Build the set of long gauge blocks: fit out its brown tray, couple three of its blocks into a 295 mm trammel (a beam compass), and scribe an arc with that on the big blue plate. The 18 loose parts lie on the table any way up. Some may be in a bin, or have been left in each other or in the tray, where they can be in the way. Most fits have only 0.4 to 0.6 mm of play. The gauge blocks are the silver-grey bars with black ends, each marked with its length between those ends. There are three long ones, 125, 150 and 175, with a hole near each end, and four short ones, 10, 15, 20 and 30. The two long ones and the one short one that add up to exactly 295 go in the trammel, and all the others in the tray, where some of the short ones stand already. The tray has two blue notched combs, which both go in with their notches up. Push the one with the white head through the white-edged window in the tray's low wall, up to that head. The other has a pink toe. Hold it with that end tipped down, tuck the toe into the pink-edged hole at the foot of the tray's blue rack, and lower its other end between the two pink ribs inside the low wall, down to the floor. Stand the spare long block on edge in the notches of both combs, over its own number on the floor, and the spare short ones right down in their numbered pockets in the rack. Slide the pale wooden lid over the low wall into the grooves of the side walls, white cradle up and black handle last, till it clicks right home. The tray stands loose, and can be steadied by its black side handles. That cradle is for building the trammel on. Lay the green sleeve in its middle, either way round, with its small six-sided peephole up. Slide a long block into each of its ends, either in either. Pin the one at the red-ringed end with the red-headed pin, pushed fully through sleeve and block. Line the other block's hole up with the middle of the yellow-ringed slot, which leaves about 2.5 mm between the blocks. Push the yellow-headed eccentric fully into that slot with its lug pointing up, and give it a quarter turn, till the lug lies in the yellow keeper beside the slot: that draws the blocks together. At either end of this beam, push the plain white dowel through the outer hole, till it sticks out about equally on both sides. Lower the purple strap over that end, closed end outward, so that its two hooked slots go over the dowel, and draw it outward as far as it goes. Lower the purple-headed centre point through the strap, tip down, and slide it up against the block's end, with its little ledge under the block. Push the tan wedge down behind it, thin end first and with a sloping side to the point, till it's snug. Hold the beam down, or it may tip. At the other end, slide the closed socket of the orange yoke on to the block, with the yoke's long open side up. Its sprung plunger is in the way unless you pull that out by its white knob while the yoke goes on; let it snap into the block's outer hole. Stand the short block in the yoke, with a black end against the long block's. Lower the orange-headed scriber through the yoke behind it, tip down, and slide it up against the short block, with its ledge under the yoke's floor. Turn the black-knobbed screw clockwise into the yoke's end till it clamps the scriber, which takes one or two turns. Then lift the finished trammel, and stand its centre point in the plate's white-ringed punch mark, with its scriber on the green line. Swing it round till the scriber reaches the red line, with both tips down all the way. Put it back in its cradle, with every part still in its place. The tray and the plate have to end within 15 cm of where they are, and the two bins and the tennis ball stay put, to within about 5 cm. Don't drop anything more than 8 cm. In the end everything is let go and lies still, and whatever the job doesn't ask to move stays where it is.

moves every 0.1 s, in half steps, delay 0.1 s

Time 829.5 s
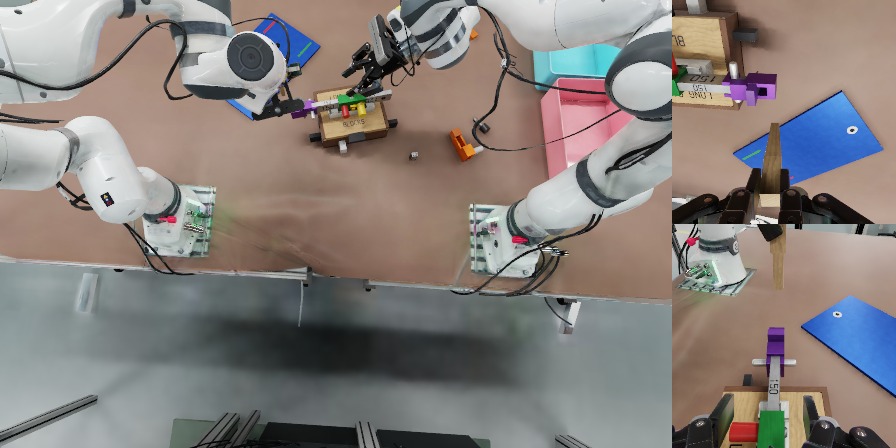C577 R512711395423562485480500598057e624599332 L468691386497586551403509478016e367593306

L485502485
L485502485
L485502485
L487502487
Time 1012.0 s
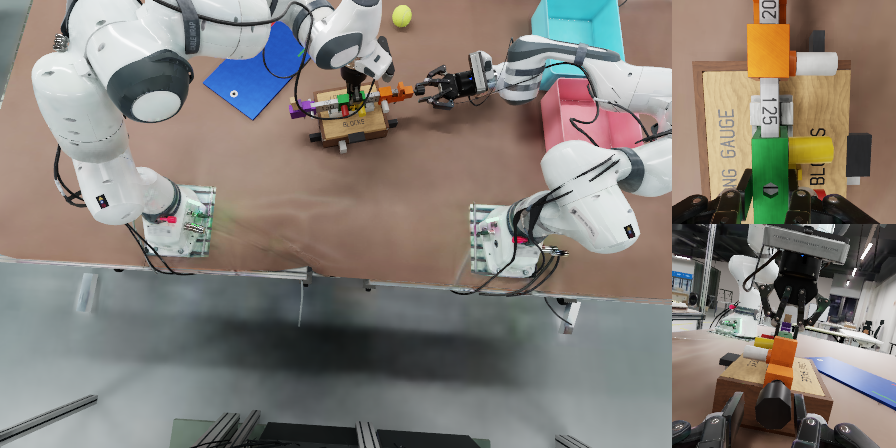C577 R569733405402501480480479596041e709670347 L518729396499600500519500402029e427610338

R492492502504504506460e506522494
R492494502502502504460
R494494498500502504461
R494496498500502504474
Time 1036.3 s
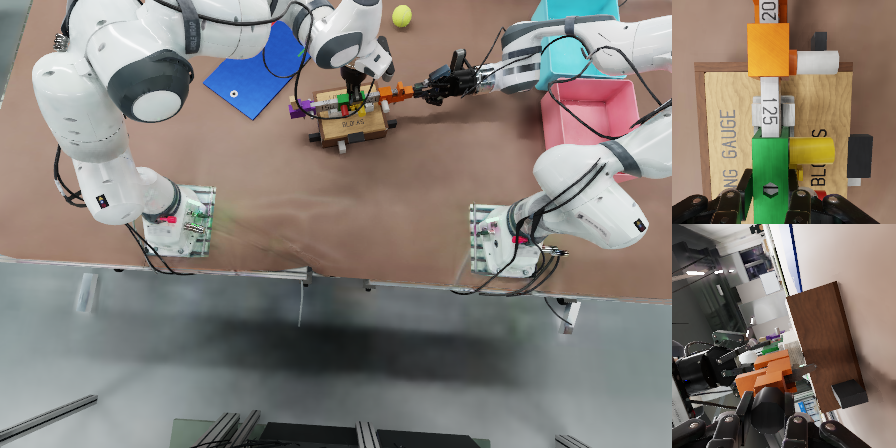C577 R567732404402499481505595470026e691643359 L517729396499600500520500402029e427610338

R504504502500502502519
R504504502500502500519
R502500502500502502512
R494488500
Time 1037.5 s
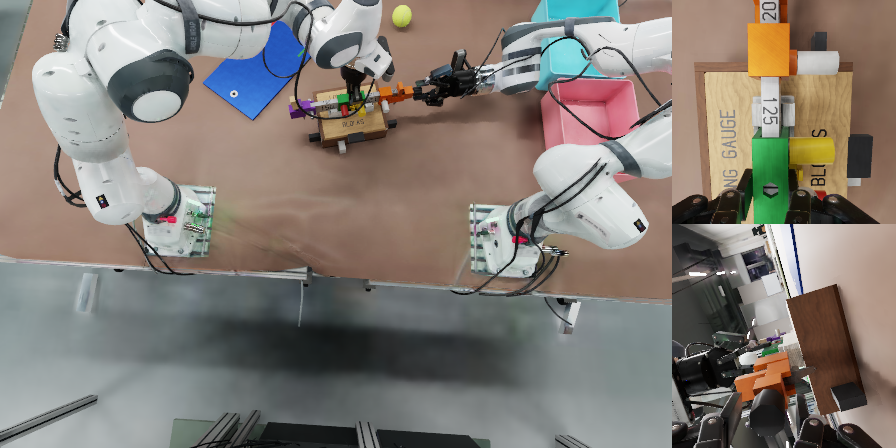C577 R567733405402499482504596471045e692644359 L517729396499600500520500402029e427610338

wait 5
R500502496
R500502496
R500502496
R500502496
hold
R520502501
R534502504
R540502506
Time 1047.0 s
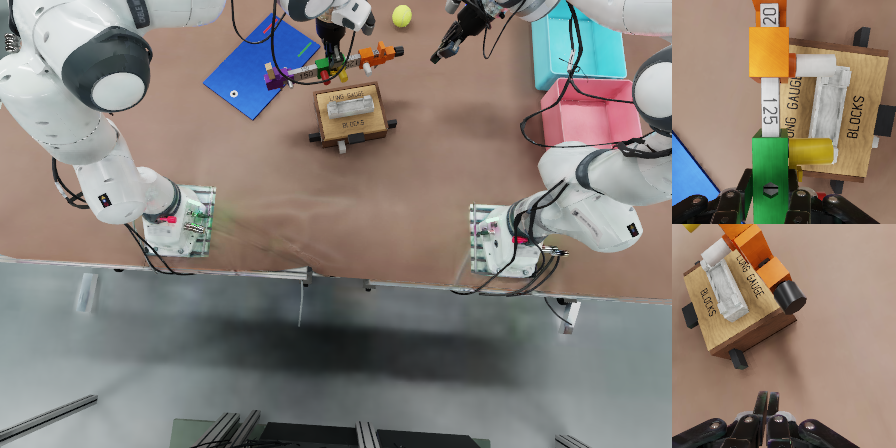C577 R576710415457589488527526593003e631594318 L502708411498600501532501405029e415602337

R459494484535488484498 L423492517498494498490
R455492485539488484498 L411492527498492498490
R453492483541486484498 L408492532500492496490
R461492486537488488498 L419492525500494496490
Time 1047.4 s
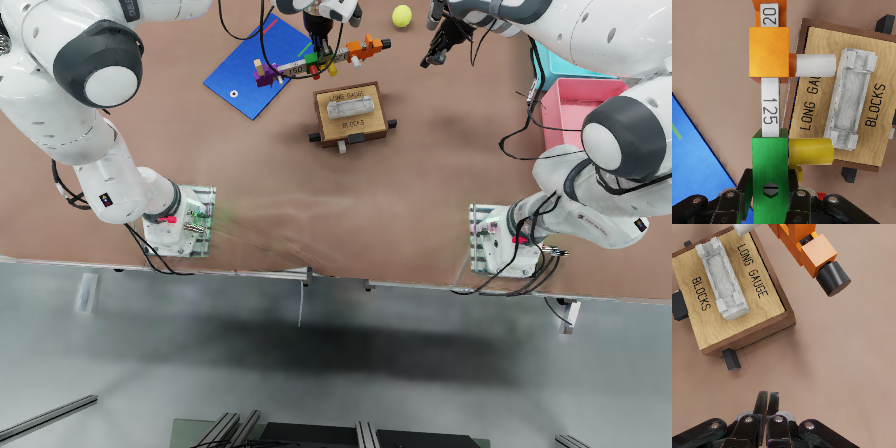C577 R568710411467594498521509597003e614596305 L492708416497600500538501407029e412601338

R457490483537486486498 L417492527500494494490
R455488481537486486498 L415492527500494494490
R461486484533488488498 L425492522500496494490
R455488479535486486498 L419492525500496494490
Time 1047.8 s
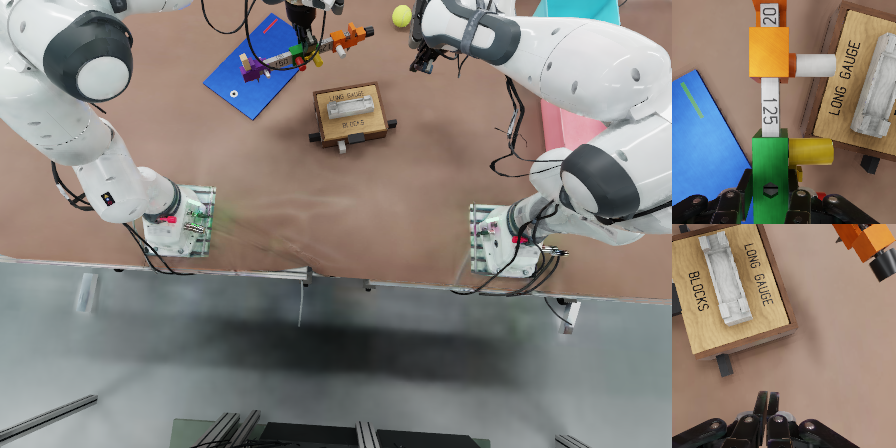C577 R560709407475596510512493599003e608599293 L482707423497600500544502410029e408600338

R453492477535486484498 L415492527500496494490
R459494478533488486498 L427492522500496494490
R458500468531490488498 L421494525500496494490
R459504458529492488498 L419496527500494494490
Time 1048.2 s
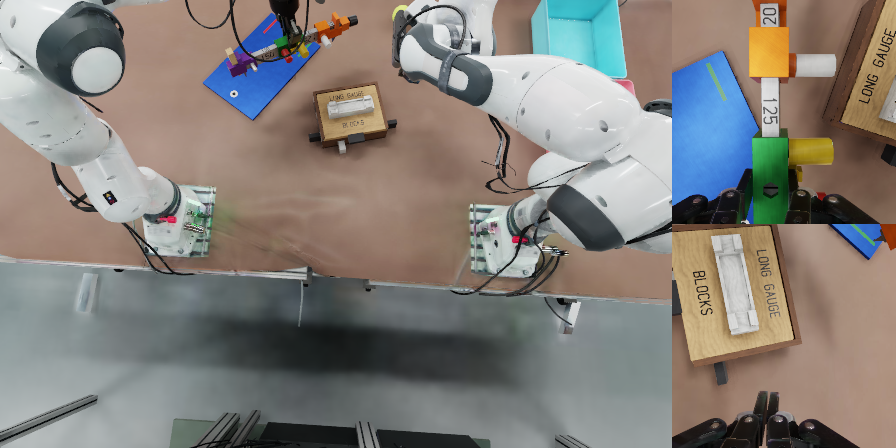C577 R552709403481596521501479598003e603603283 L471707429497600500550501413029e405599339

R466502462526496492498 L431498520500496494490
R465508452524498495498 L433508518500498494490
R467514444522500497498 L437518518500498494490
R471514448518500499498 L447520511500498494490
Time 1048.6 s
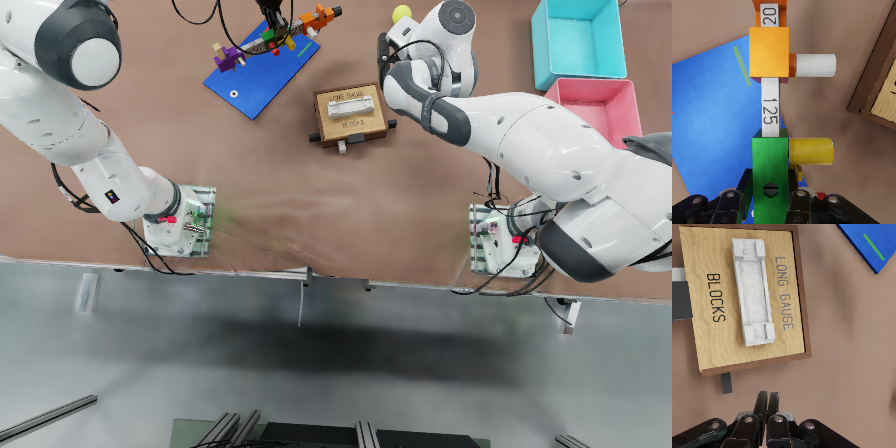C577 R546711396486595529493470595003e601607274 L461708435497600500555502416029e403599340

R470518440518500501498 L452536509500498494490
R470520436518500501498 L457550511500500494490
R472518440516500503498 L465556510500500494490
R470520436518500501498 L469566510498500494490
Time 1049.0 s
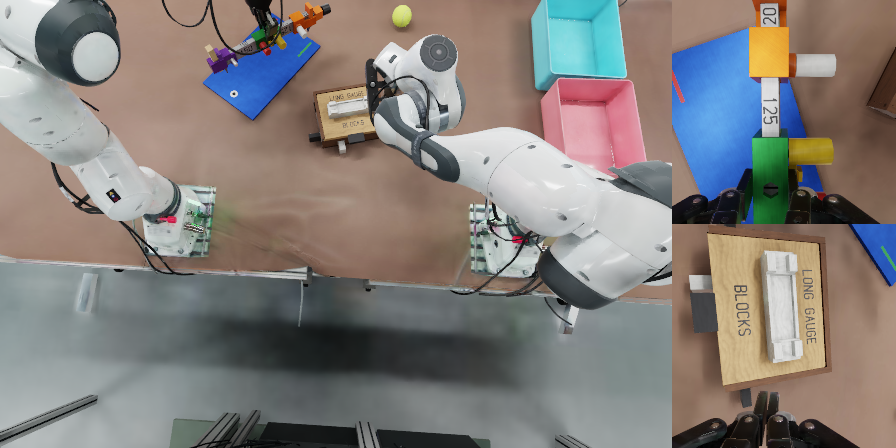C577 R540716386488593534489465593003e601611266 L453713439497600501558503418029e402599342

R470520434518500501498 L472572508498500492490
R472518438516502503498 L480568505498502492490
R470518436518502503498 L486568503497502490490
R468518434518500503498 L490566499497502490490
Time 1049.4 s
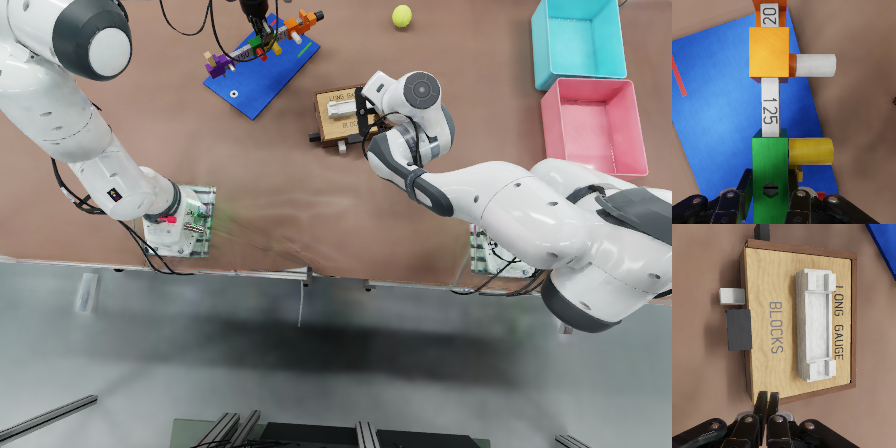C577 R535722375490592538486461591003e602616258 L449722441495600501559504419029e405601345

R470514440518500503498 L494558496497502490490
R468518438518500503498 L496556492497502490490
R466520438518498503498 L499556490497502490490
R467514448516500505498 L501548488497502490490
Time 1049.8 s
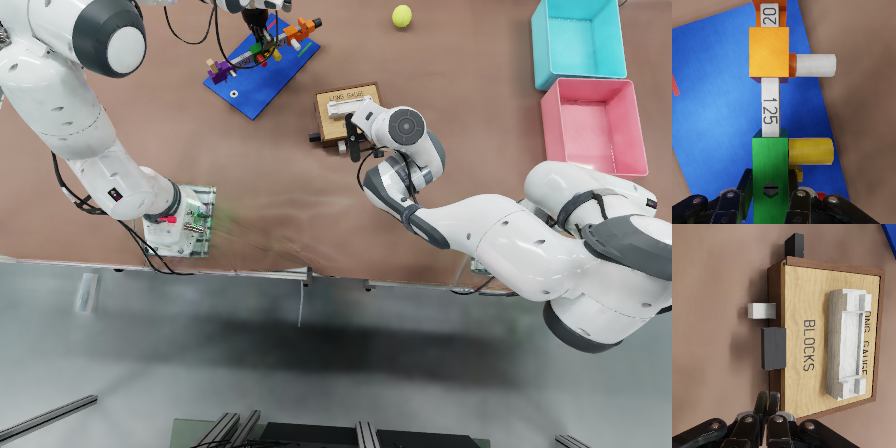C577 R531727364492590542483457589003e603621251 L447731443495600501559504420029e408604348

R466524460514500505498 L501534488497502490490
R462532470512500507498 L501518486495502490490
R463548492511500509498 L501506486495502490490
R469558510509500510498 L501500488497502488490
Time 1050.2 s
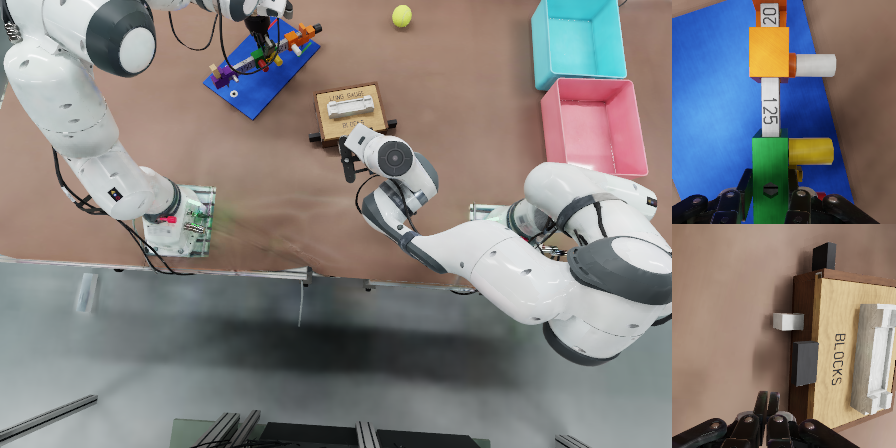C577 R529734356494589546480454586003e603627245 L447736443495600501560504420029e410605350

R473542522507502510498 L501498488497502488490
R474532534505502510498 L501498488497502488490
R470520536503502510498 L499498486498504492490
R470508528503500510498 L497498486498502494490
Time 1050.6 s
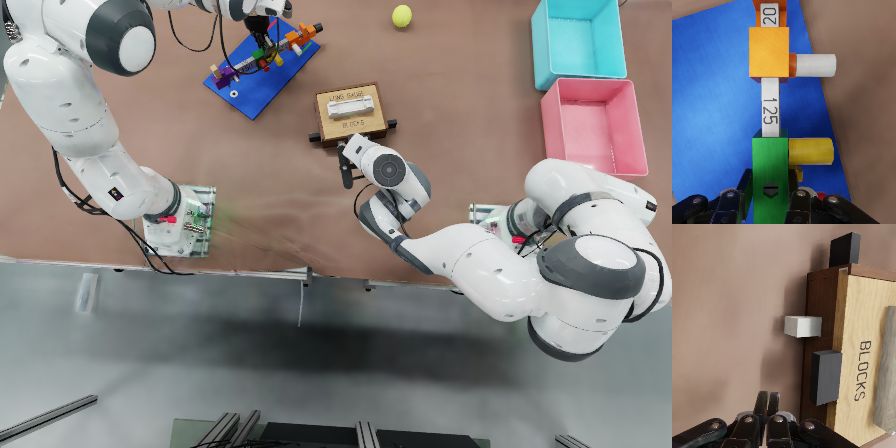C577 R528744358495588548480452585003e598631247 L448737443498600501559502420029e410605350

R468498530503498510498 L499496486
R468490530503498510498 L501494488
R469484524503498510498 L502492492
R471482522503498510498 L502494496
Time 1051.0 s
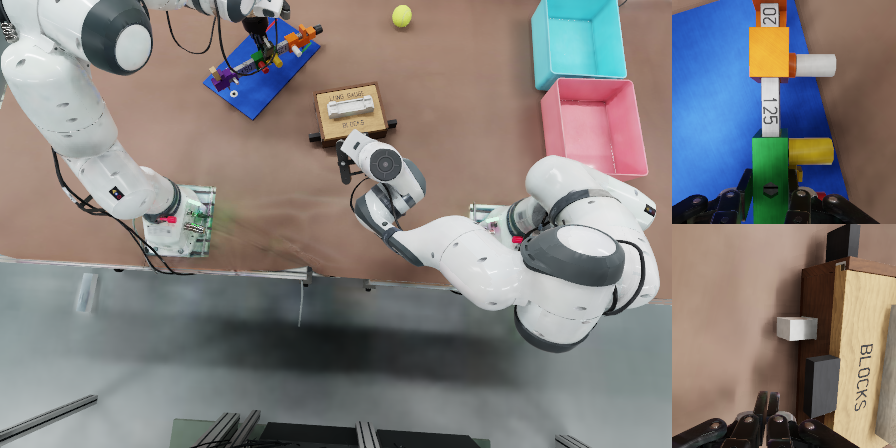C577 R527747362495588548481452586003e593632250 L447737442500600500559500419029e409605350

R471482518505498510498
R473482518505496510498
R473482518505496510498 L498504502
R473482520505498510498 L498504504
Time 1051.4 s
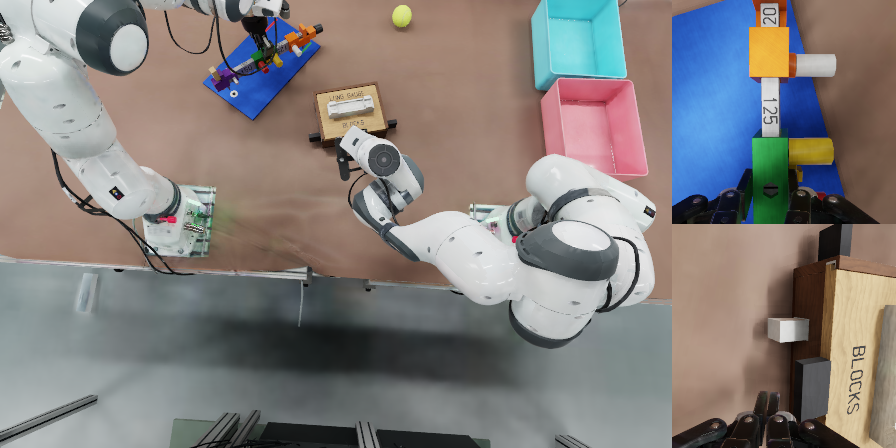C577 R527747364495588548481452586003e591632252 L447736441500600500559500419029e408604349

R473482520503498510498 L498504504
R471482520503498510498 L500504504
R471482520503498510498 L500504504
R473482516503498512498 L500504504
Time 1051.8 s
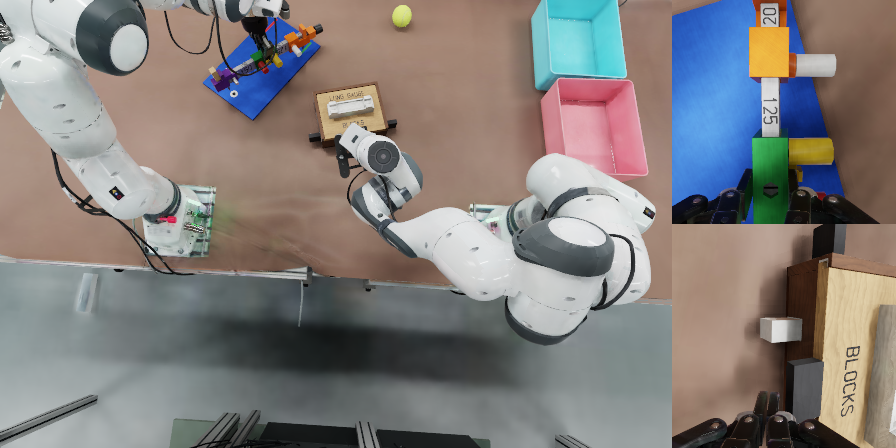C577 R526747366495588548481452586003e590632253 L447736441500600500559500419029e408604349

R475482512503498512498 L500504504
R477480509505498510498 L500504504
R477480509505498510498 L500504504
R477480509505498510498 L500504504
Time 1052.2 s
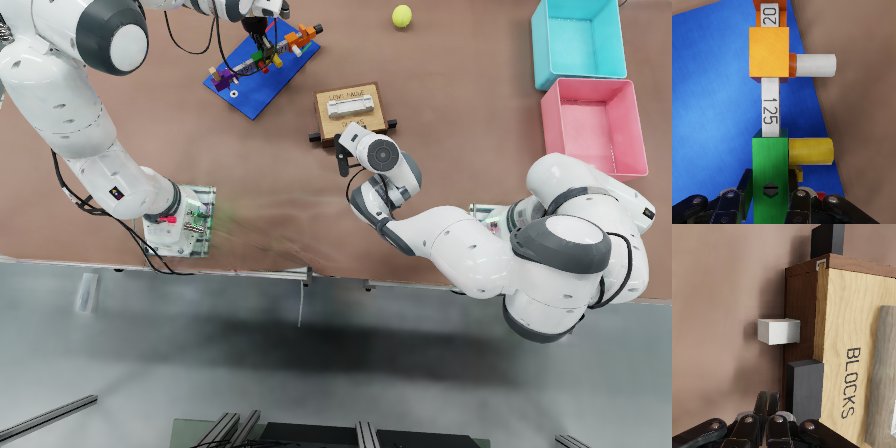C577 R526747366495588547481452586003e589632254 L447736441500600500559500419029e408604349

R477480509505498510498 L500502504
R479480509504498508498 L500502504
R481480509504498506498 L500500504
R483480509504498506498 L500500506
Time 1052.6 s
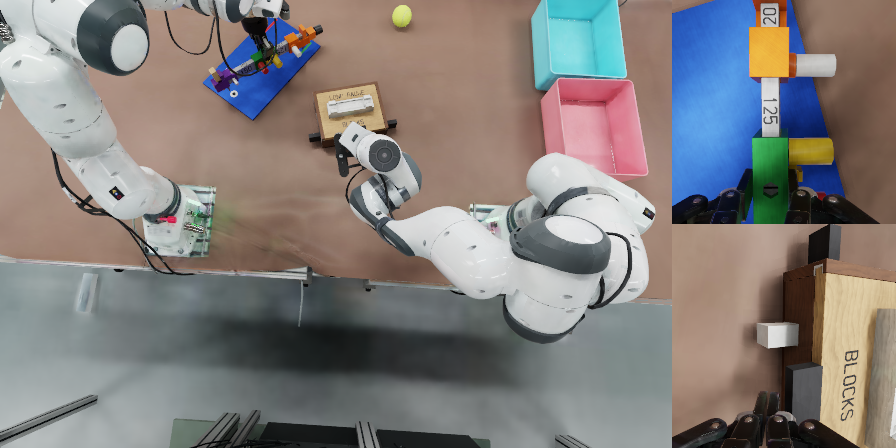C577 R525747366493588548482452586002e589632254 L447736441500600499559500419029e408604350

R487482509504498504498 L500498504
R489484511 L500498504
R491484511 L502498504
R493486510
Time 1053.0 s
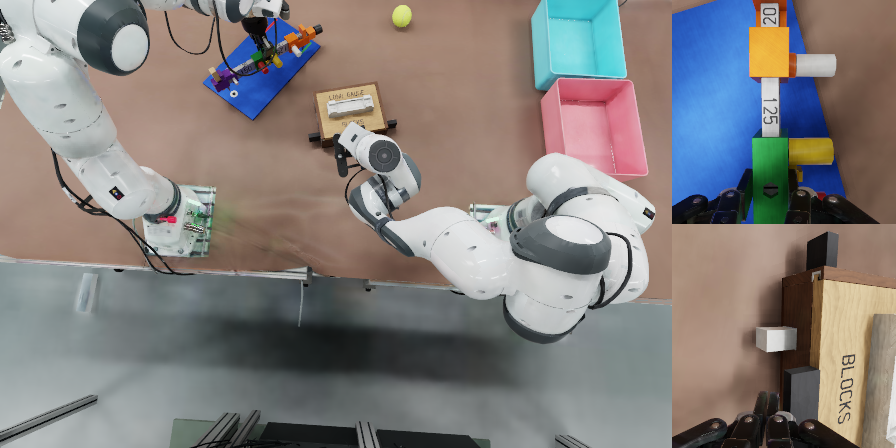C577 R524746366492587548482451585002e589632254 L447736441500600500559500419029e408604350

R493486510
R493486510
R493486510
R493486510
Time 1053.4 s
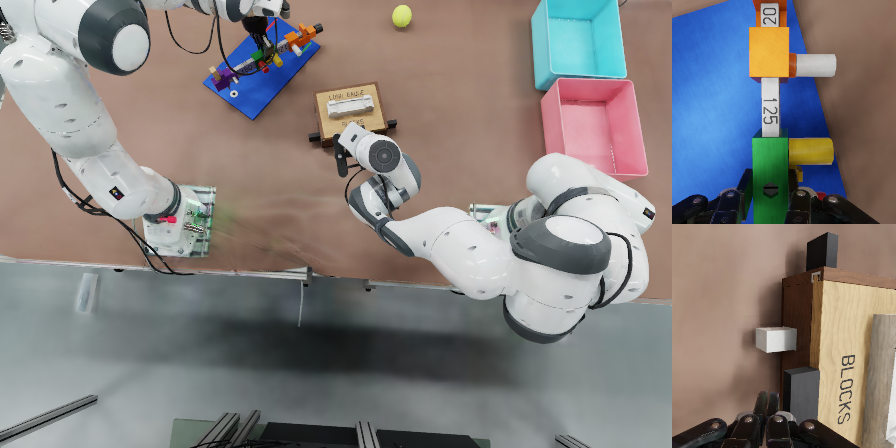C577 R524746366492587548482451585002e589632254 L447736442500600500559500419029e408605350

R493486510
R493486510
R495486510
R495486510
R495486510
R495486510 L500504498
R495486510 L500510498
R495486510 L500512498
R495486510 L500514498
R495486510 L502514498
R495486510 L502514500
R495486510 L504514502
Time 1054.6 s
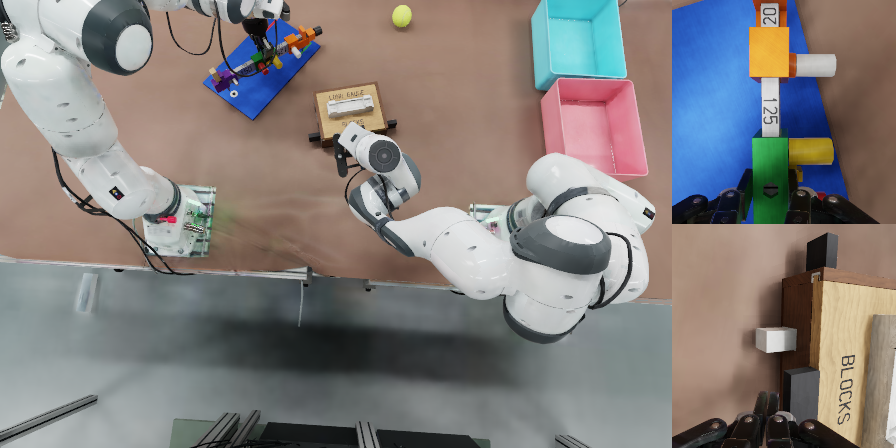C577 R524746366492587548482451585002e589632254 L447738441499600499559500419028e409605350

R495486510 L504514502
R495486510 L506514504
R495486510 L506514504
R495486510 L506514504
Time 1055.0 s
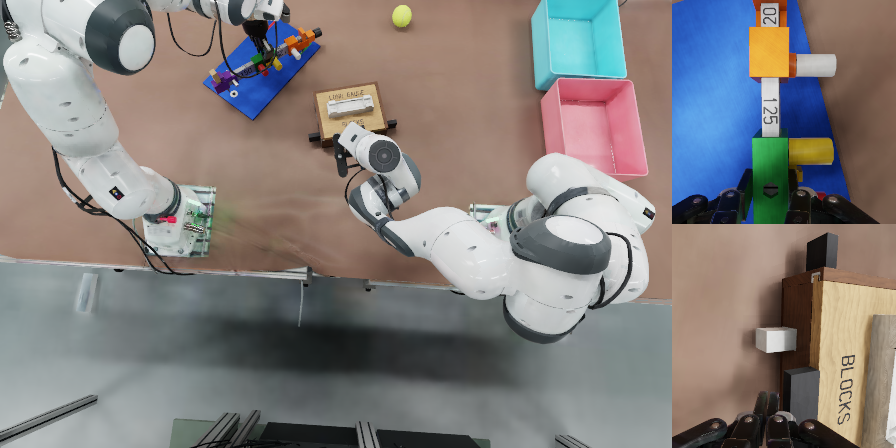C577 R524746366492587548482451585002e589632254 L447739441499600499559500419028e409606351

R495486510 L506516502
R495486510 L506518502
R495486510 L506520500
R495486510 L506522500
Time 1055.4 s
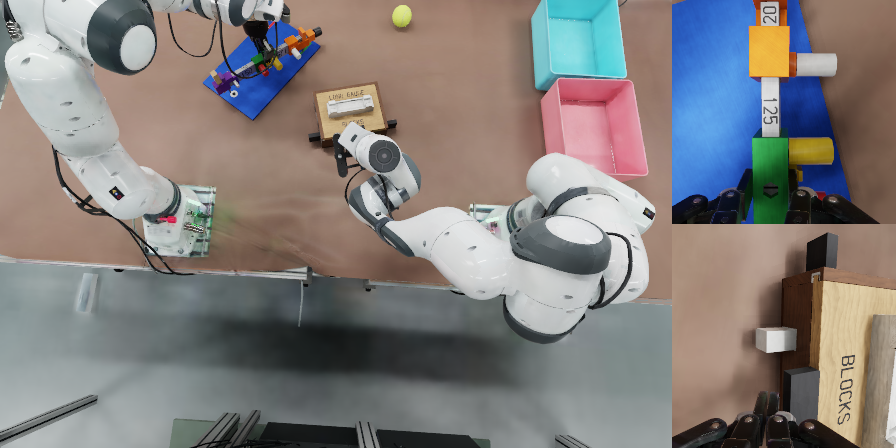C577 R524746366492587548482451585002e589632254 L447740441499600499559500420028e410606351

R495486510 L506522500
R495486510 L506520500
R495486510 L504516500
R495486510 L504514500
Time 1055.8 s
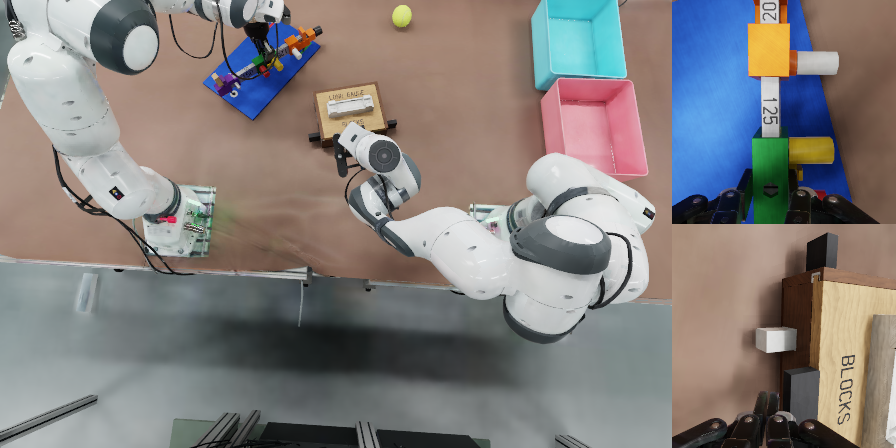C577 R524746366492587548482451585002e589632254 L447741441499600499560500420029e410606352

R495486510 L504512500
R495486510 L504512500
R495486510 L504512498
R495486510 L502510498
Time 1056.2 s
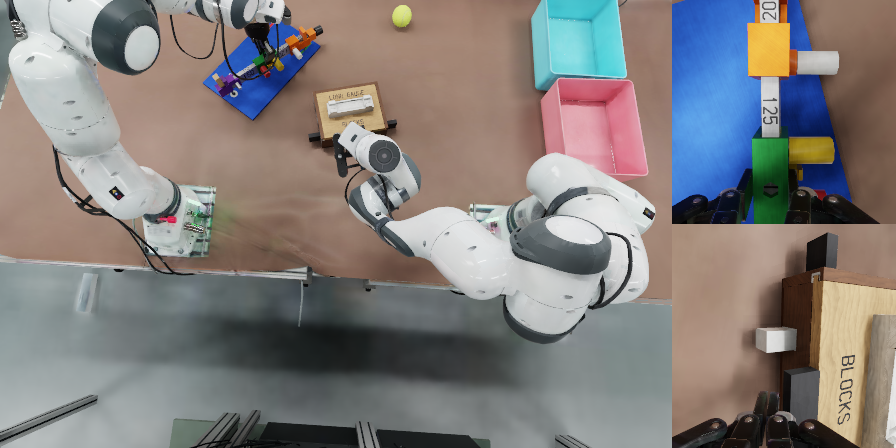C577 R524746366492587548482451585002e589632254 L447742442499600500559500420029e411607352

R495486510 L498508496
R495486510 L498506496
R495486510 L498506496
R495486510 L498506496
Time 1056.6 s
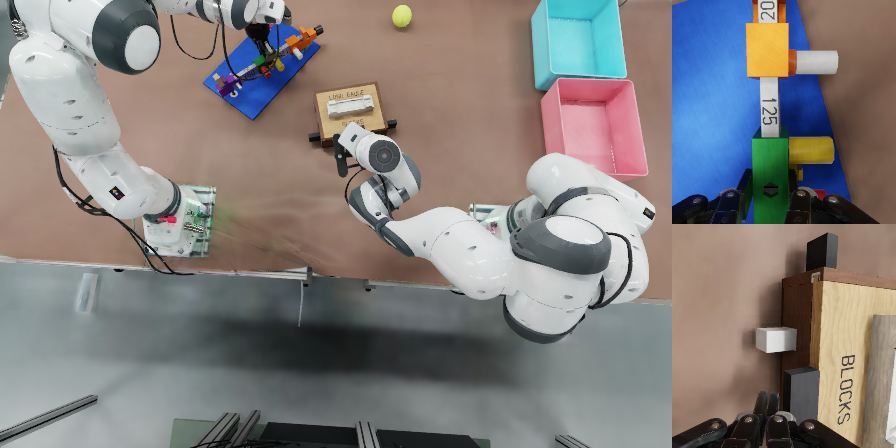C577 R524746366492587548482451585002e589632254 L448742442500600500559500419029e411607352

R495486510 L498506496
R495486510 L498504496
R495486510 L498504496
R495486510 L498504496
R495486510 L498504496
R495486510 L498504496
R495486510 L498504496
R495486510 L498502496
R495486510 L492502500500494500490
R495486510 L488504507500490500490
R495486510 L485502513500484500490
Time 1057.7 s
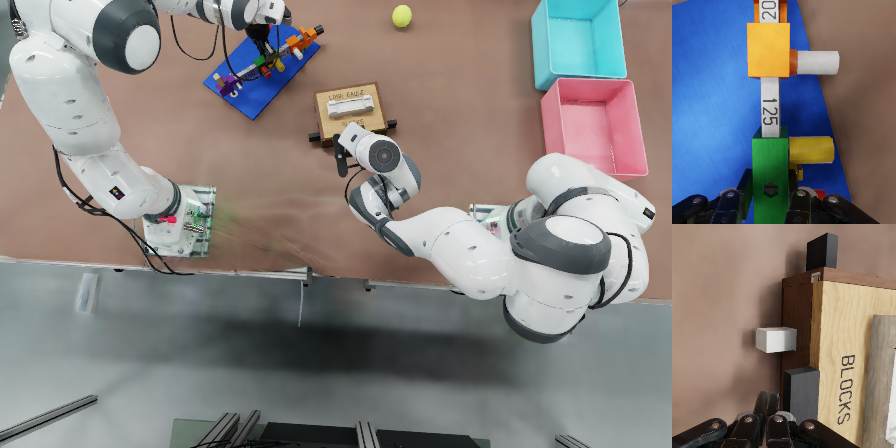C577 R524746366492587548482451585002e589632254 L448743442500600500559500419029e411607353

R495486510 L479504517500480502490
R495486510 L475504522500476502490
R495486510 L473504524500474504490
R495486510 L471504526500472504490
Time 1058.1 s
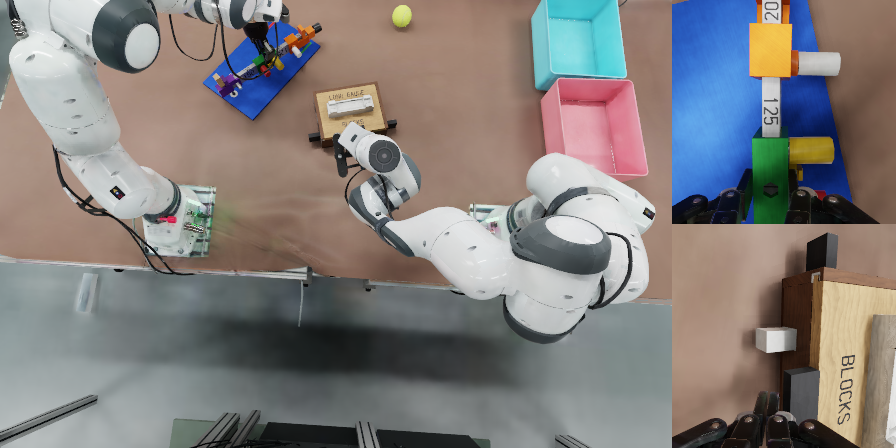C577 R524746366492587548482451585002e589632254 L447743443502600500563499423029e410607353

R495486510 L471504526498472504490
R495486510 L469504526498472504490
R495486510 L469504524498472504490
R495486510 L469504524498472506490
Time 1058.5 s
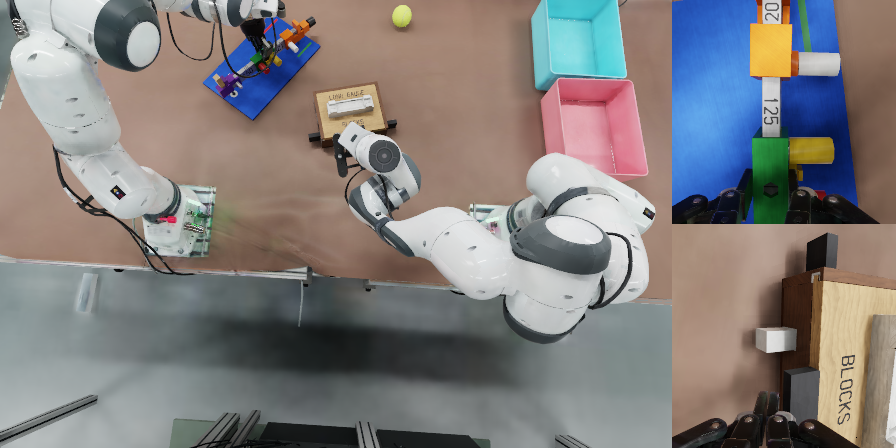C577 R524746366492587548482451585002e589632254 L444742446502600501570499429029e410607354

R495486510 L469504524498472506490
R495486510 L467504522496472506490
R495486510 L467504522496472504490
R495486510 L467504520496472504490
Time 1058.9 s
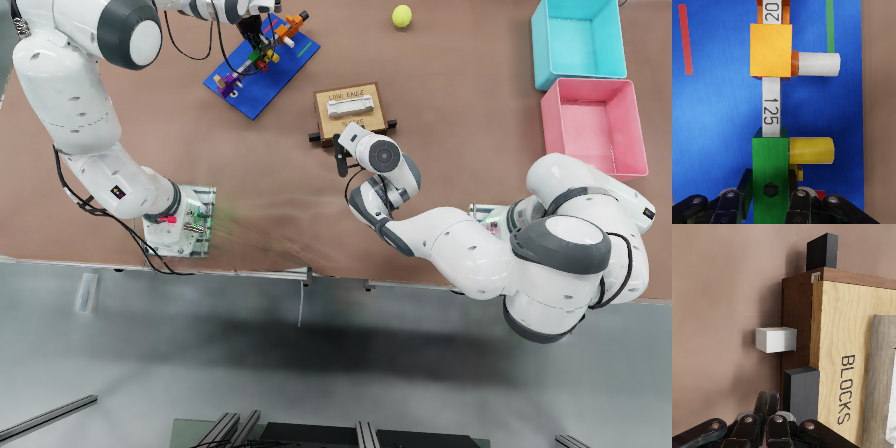C577 R524746366492587548482451585002e589632254 L441742448502600502577499436029e410608355

R495486510 L467504520496472504490
R495486510 L467504518496472506490
R495486510 L467504518496472506490
R495486510 L467504516494472506490
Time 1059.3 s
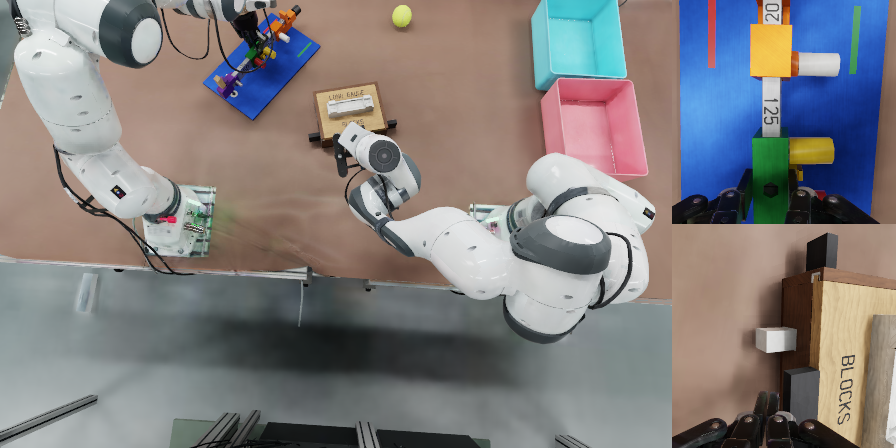C577 R524746366492587548482451585002e589632254 L438742450502600502583499444029e410608355

R495486510 L465504516494472504490
R495486510 L471504512494478504490
R495486510 L473504510494478504490
R495486510 L473504510494478506490
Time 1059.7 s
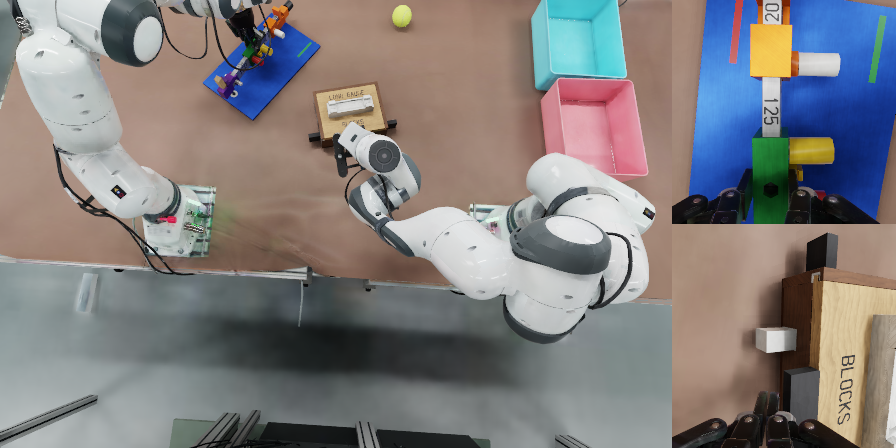C577 R524746366492587548482451585002e589632254 L436743452502600502587499451028e410609356

R495486510 L474504508494480506490
R495486510 L472504508494480506490
R495486510 L470504508494478504490
R495486510 L472504508494480504490
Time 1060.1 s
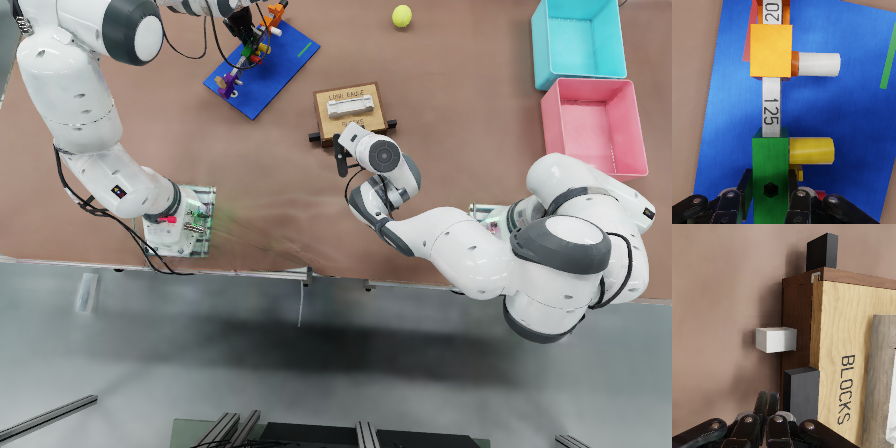C577 R524746366492587548482451585002e589632254 L434743453502600502590499456028e409609357

R495486510 L476504505494482504490
R495486510 L480504503494486506490
R495486510 L484504501494490506490
R495486510 L486504501494490506490
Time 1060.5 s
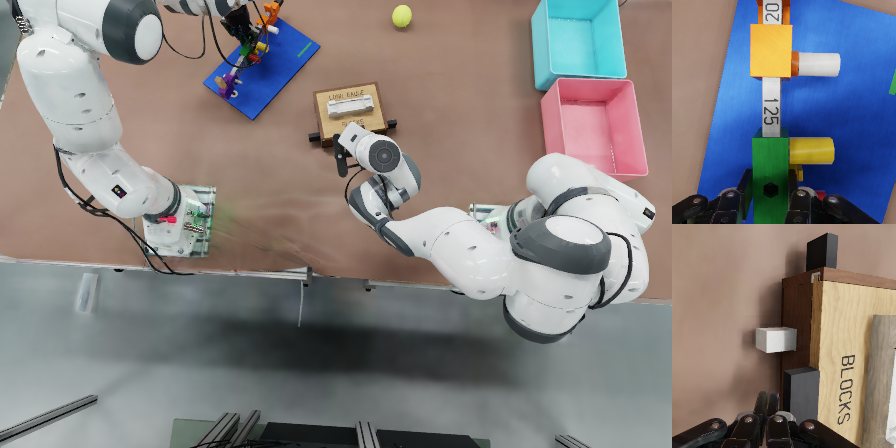C577 R524746366492587548482451585002e589632254 L432743454502600502592499460028e409609357

R495486510 L486504501494490506490
R495486510 L488504501496492506490
R495486510 L490504499496496504490
R495486510 L494502498
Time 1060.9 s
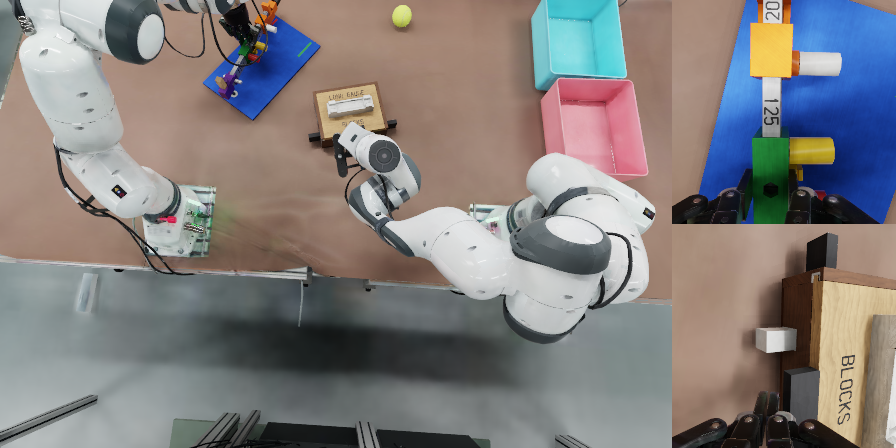C577 R524746366492587548482451585002e589632254 L431743454502600500593499464028e410609358

R495486510 L496502498
R495486510 L496502498
R495486510 L496502498
R495486510 L496502498
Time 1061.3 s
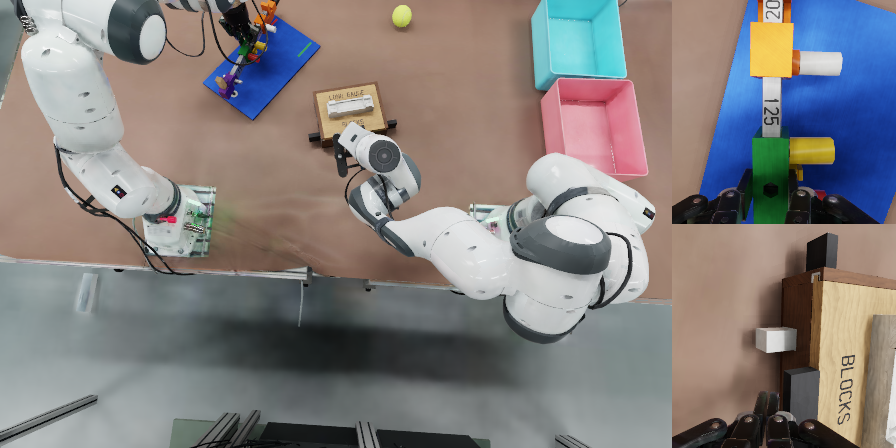C577 R524746366492587548482451585002e589632254 L431743454501600499593499464028e410610358

R495486510 L496502498
R495486510 L496502498
R495486510 L496502498
R495486510 L496502498
R495486510 L498502498
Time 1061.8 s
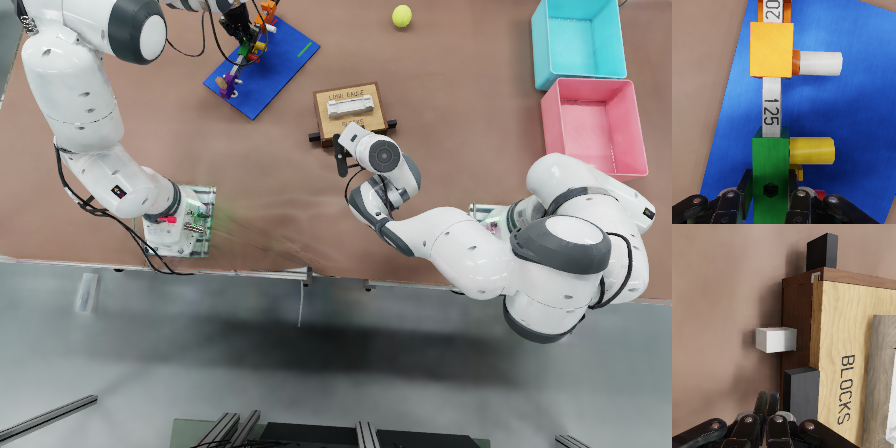C577 R524746366492587548482451585002e589632254 L431743454500600500593499464028e410610358

R494486506 L496498498
R494486502 L496496498500498502490
R496486500 L496486498
R498488496 L498476496
R500488492 L498460496
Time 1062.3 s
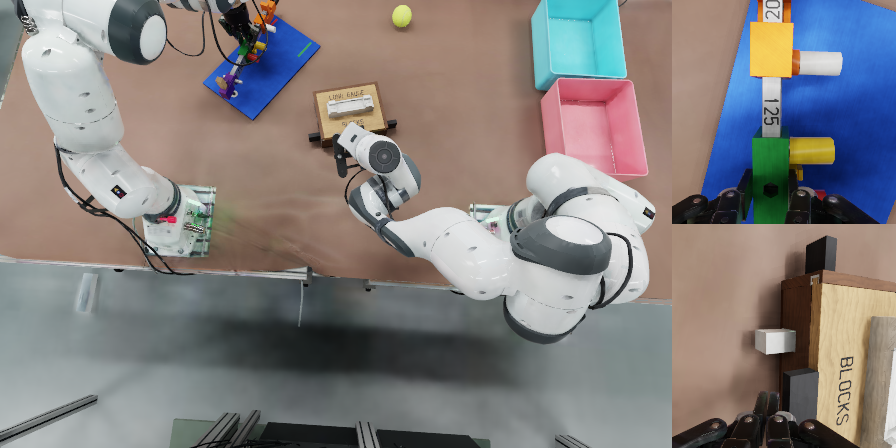C577 R523746366491587548482451585002e589632253 L431743454499600500594501465028e410610358

R501490490 L498442496
R503492490 L510418491500504496490
R507496490 L519396485502508496490
R510498491 L541376478502514494490
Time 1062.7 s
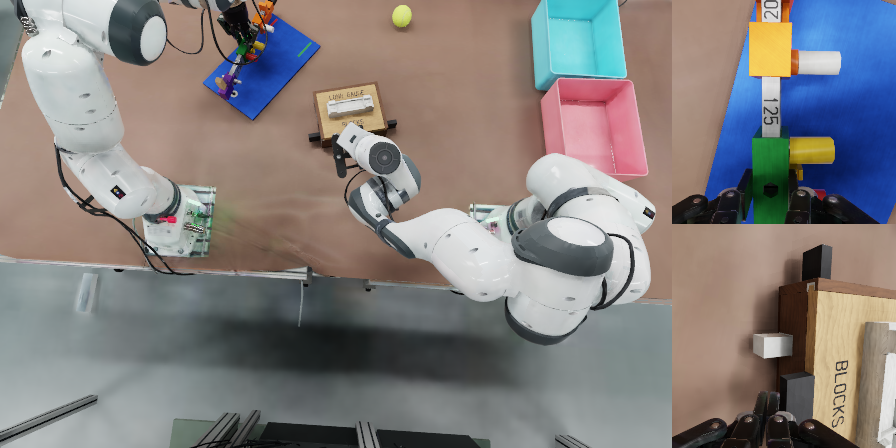C577 R522744366490586549481450584002e590632253 L429741453496600498594503465028e410609357

R512500491 L563360476505518490490
R512500491 L563374484507514488490
R512500491 L557386489509512485490
R512502491 L559392482507514488490
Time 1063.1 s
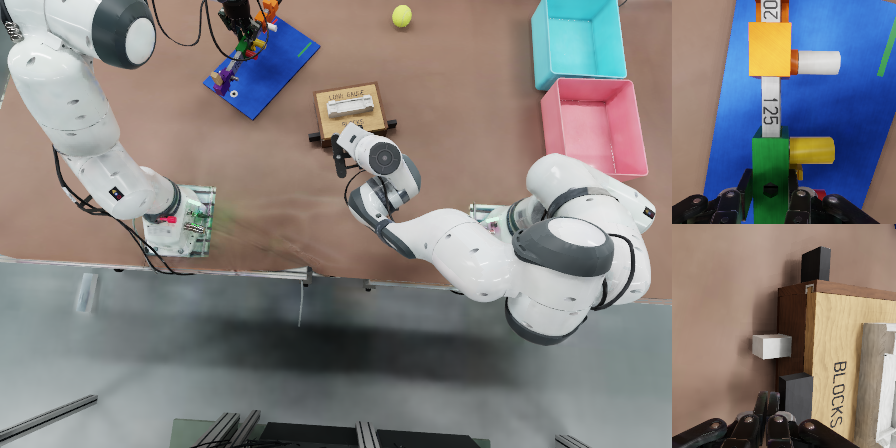C577 R522744366489586549481449584002e590632253 L433732449494600496591504459028e408606352

R513504491 L565390474507518488490
R515508491 L563398474507516490490
R515508491 L580398465507520488490
R514508495 L590400459507524488490
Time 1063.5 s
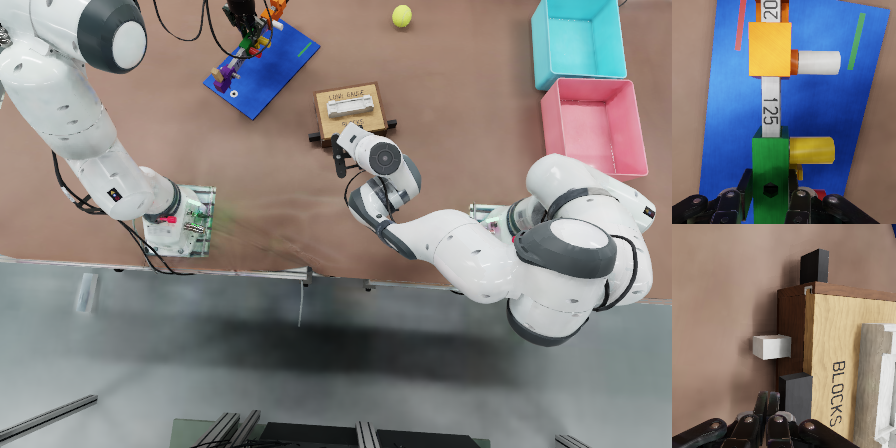C577 R522744365489586549482450585002e591632252 L438726446494600497588504453028e407603349

R508504498 L580410463505520486490
R504502502 L586418459505524486490
L589426455505526486490
L580430461507524488490
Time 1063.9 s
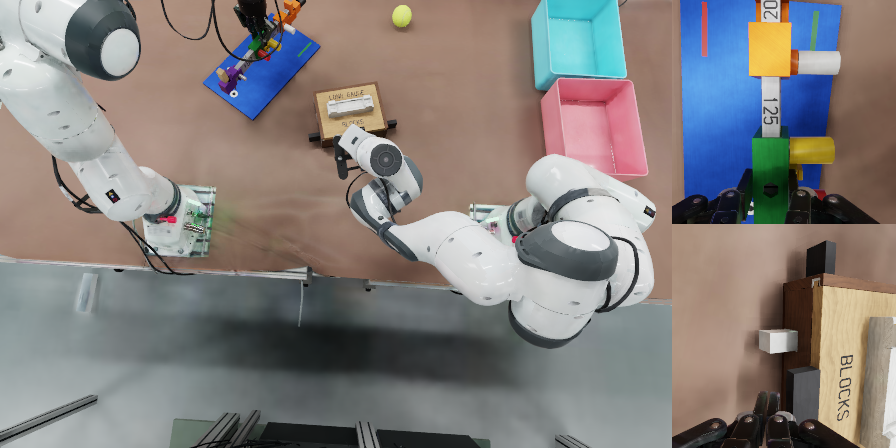C577 R523744364490587549482450585002e591632252 L448722440494600497583503445028e407602345

L587434455505528488490
L593434452505530486490
L586432457505528486490
L589432455505532486490
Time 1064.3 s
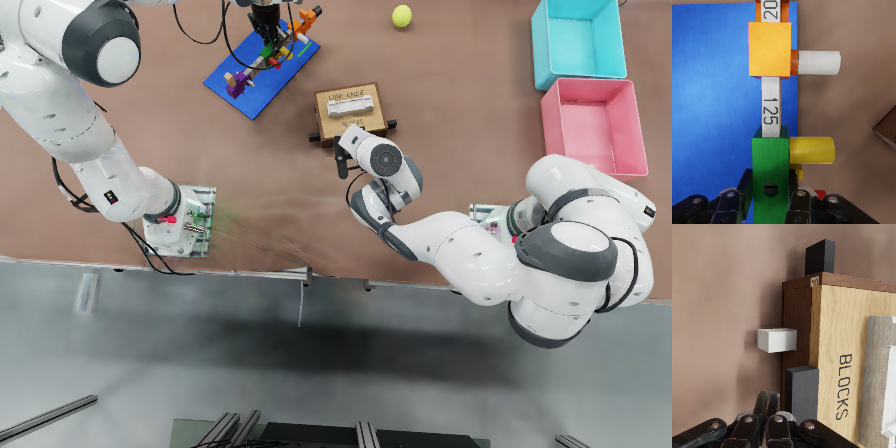C577 R524744365491587549482450585002e591632252 L457723434493600497578504437028e408602343

L593430452505534486490
L584430459505532486490
L590430457505532486490
L596428456503534486490
